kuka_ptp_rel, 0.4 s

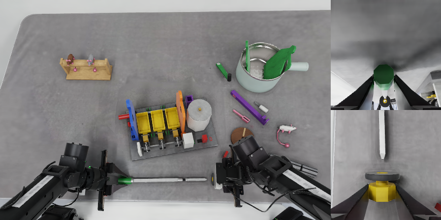R joints 32 66 27 -33 -22 -54, 146 -141 24, 1 43 -90, 100 -1 1, 29. L joints -9 65 15 -25 42 -104, 138 160 19, 7 -67 -74, 100 3 7, 20. Camera -1 2 866, 41 4 -91, 2 -100 -3

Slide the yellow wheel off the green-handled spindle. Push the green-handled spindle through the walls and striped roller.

R: PTP_REL {A1 -4.46, A2 0.25, A3 -2.62, A4 3.27, A5 -5.32, A6 -3.52}
R: GRIP(43.3)
L: GRIP(0.0)
